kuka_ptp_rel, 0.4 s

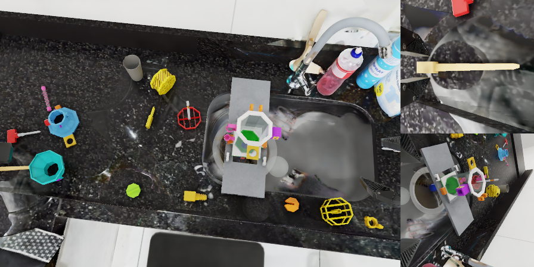R joints 3 -102 44 -107 -60 -27 29, 360 -310 211, 41 71 -57, 87 -49 1, 102. L joints 3 81 -31 -73 -13 4 -50, 257 696 33, -4 26 -96, -99 -15 0, 33. Camera 160 48 884, 31 4 -95, 12 -99 0

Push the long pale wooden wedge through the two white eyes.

R: GRIP(103.0)
L: PTP_REL {A1 -1.33, A2 -1.84, A3 -0.25, A4 2.23, A5 -1.69, A6 -1.17, A7 -0.20}
L: GRIP(32.5)
